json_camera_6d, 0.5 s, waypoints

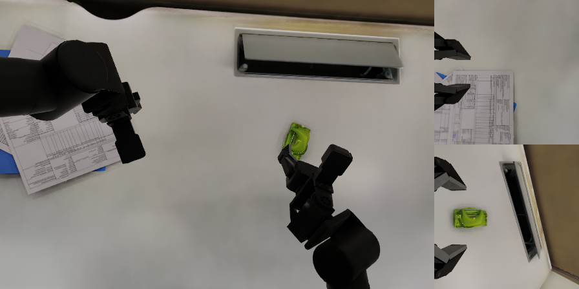R 215 26 853, 15 -55 82, 92 38 8, 90. L -216 -75 793, -12 9 99, -92 36 -15, 44. Camera 950, 12 -9 -99
{"right": {"position": [0.215, 0.026, 0.853], "rotation": [0.358, -0.745, -0.563, 0.922, 0.379, 0.084], "gripper": 0.090}, "left": {"position": [-0.216, -0.075, 0.793], "rotation": [0.364, 0.931, -0.036, -0.923, 0.355, -0.147], "gripper": 0.044}}

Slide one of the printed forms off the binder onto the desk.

{"right": {"position": [0.215, 0.026, 0.853], "rotation": [0.357, -0.746, -0.563, 0.922, 0.379, 0.083], "gripper": 0.090}, "left": {"position": [-0.230, -0.062, 0.916], "rotation": [0.369, 0.929, -0.041, -0.922, 0.359, -0.147], "gripper": 0.042}}
